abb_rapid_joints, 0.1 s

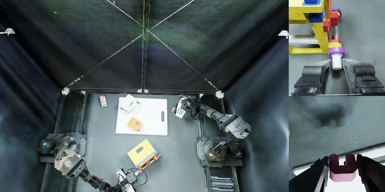R joints -55 3 36 14 37 139, 275 -230 53, 11 25 -96, -92 39 0, 27. L joints -39 29 19 68 52 -126, -151 35 20, 45 -61 -65, -80 -59 0, 19. Camera -177 10 1254, 42 -2 -91, 2 -100 3
T_ROB_R: MoveAbsJ [-55.4,2.9,36.1,14.5,37.5,138.9], vmax, fine, tool0;
T_ROB_R: g_MoveTo 27.4;
T_ROB_L: MoveAbsJ [-38.7,28.6,19.5,67.9,51.5,-125.6], vmax, fine, tool0;
T_ROB_L: g_MoveTo 18.8;

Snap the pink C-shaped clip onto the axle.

T_ROB_R: MoveAbsJ [-46.3,0.1,37.7,16.7,38.7,134.8], vmax, fine, tool0;
T_ROB_R: g_MoveTo 0.0;
T_ROB_L: g_MoveTo 0.0;
